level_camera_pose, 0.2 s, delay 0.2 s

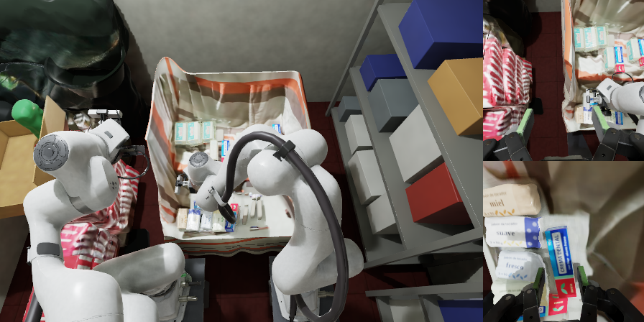R -176 1153 419, -7 100 -7, 0 7 100, 50. L -366 717 419, -3 86 51, 100 1 4, 83. Camera 1125, 0 88 47, 100 0 0
R456788355493600493500507600050 L409679355497586551600501504083

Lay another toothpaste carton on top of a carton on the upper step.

R455797355492599491489508599050 L409679355497586551600500504083
